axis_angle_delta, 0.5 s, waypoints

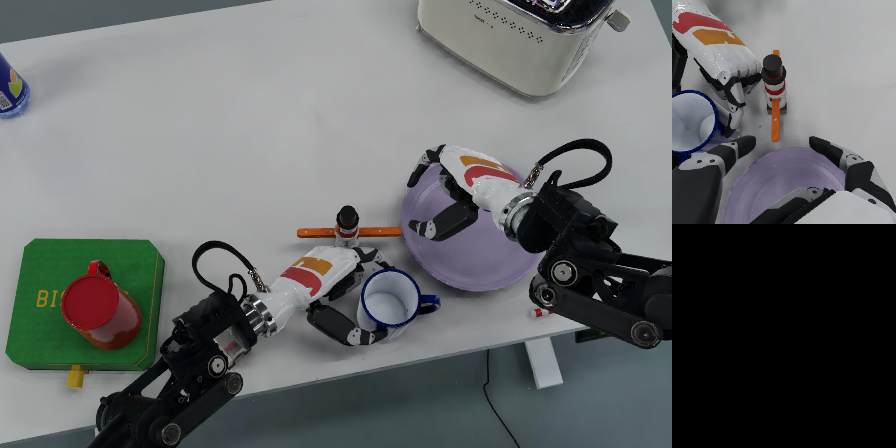R 479 -147 138, 11 65 -75, 99 -17 0, 46, tips -7 98 205, -9 166 211, -16 119 145, -37 124 145, -55 128 144. L 381 -90 68, -42 -77 -48, 87 -49 3, 71, tips -16 100 185, -14 196 188, 1 134 131, 21 141 129, 39 150 128. Camera 148 9 948, 37 -7 -93, -18 -98 0

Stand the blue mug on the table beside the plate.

right position: 0.0 0.0 0.0; rotation: -0.71 0.67 -0.22 0.1; gripper: 5.1; thumb: 0.0 0.1 0.0; index: 0.0 -0.1 0.0; middle: 0.0 0.0 0.0
left position: -0.2 0.0 -0.6; rotation: -0.16 0.79 -0.60 0.5; gripper: 8.0; thumb: 0.0 -0.1 0.0; index: 0.0 0.0 0.0
